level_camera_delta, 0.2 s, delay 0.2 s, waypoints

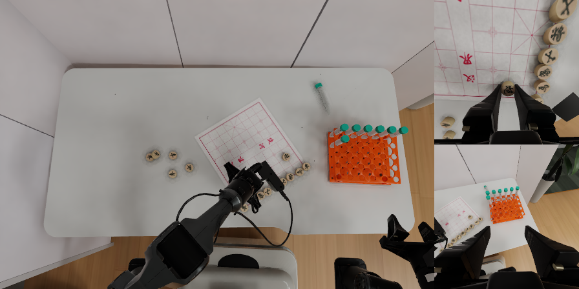R 443 666 -42, 16 67 72, 97 2 -24, 67. L 80 919 62, 3 100 2, 58 0 -81, 25. Camera 938, 0 98 22, 100 0 0

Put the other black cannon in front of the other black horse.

R500500500499500501501 L500502499501500499512
